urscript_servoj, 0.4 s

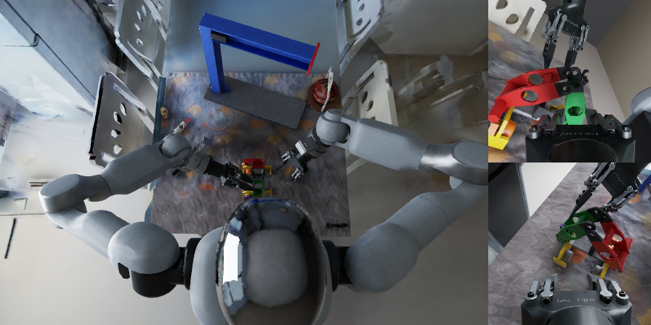R joints 18 39 -81 108 27 -11 -56, 309 -90 103, -25 44 -86, 87 50 0, 49. L joints 24 -31 50 -100 -61 20 52, 270 11 109, -28 -86 -42, -84 0 55, 34. Camera -8 28 1217, 31 1 -95, 2 -100 -1
servoj([0.3188, 0.6766, -1.4134, 1.8853, 0.4676, -0.1854, -0.9803]) # right
rq_move(132) # right
servoj([0.4218, -0.5421, 0.8736, -1.7440, -1.0605, 0.3477, 0.9015]) # left
rq_move(170) # left

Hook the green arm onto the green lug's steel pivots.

rq_move(130) # right
servoj([0.4113, -0.5868, 0.8824, -1.6668, -1.1047, 0.4046, 0.9619]) # left
rq_move(255) # left
